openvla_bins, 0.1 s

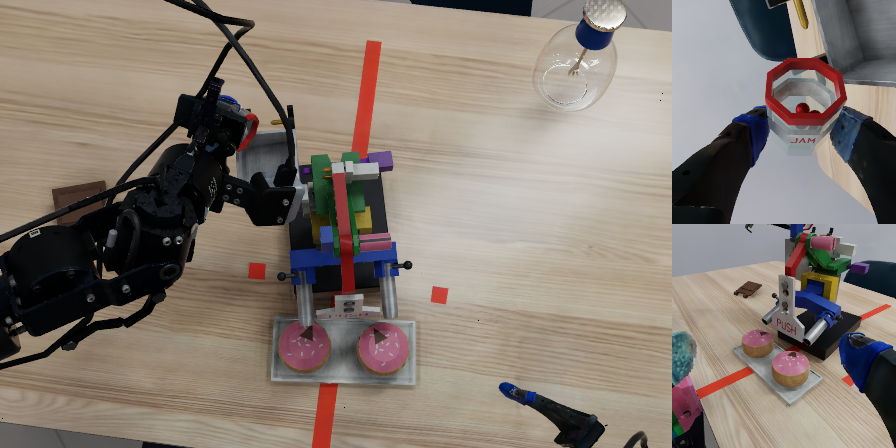R 125 187 714, -73 -65 20, 68 -69 24, 90. L -111 -100 755, 15 -57 81, -31 75 58, 38. Camera 895, 0 -32 -95

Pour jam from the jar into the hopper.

128 128 128 128 128 128 254 128 128 128 130 126 131 68
